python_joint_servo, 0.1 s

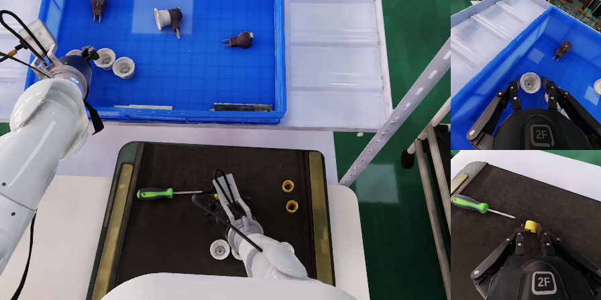R joints 66 -81 -79 58 -168 -34 143, 558 12 46, 60 29 -75, 44 -90 0, 27. L joints -97 73 63 -51 162 65 -170, 757 347 332, 73 33 -60, 56 -79 24, 52. Camera 222 -29 1033, 43 3 -90, 7 -100 0
right.servo_j([1.148, -1.414, -1.374, 1.018, -2.932, -0.586, 2.494])
right.gripper.move(0.027)
left.servo_j([-1.700, 1.275, 1.100, -0.887, 2.830, 1.132, -2.961])
left.gripper.move(0.052)

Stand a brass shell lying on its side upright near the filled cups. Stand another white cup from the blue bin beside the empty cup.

right.servo_j([1.148, -1.414, -1.374, 1.018, -2.931, -0.586, 2.494])
right.gripper.move(0.013)
left.servo_j([-1.696, 1.279, 1.100, -0.885, 2.837, 1.131, -2.967])
left.gripper.move(0.032)
